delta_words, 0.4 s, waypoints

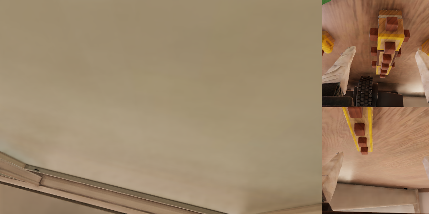R -317 850 516, -23 86 45, -89 0 -45, 99. L -61 882 413, 5 93 37, -99 -1 16, 71. Camera 952, 0 89 46, 100 0 0

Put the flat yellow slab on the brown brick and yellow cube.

R right 62 down 8 near 23 tipnear 9 ccw 16 tipright 15 open 1 L right 71 up 51 near 59 tipnear 1 open 1
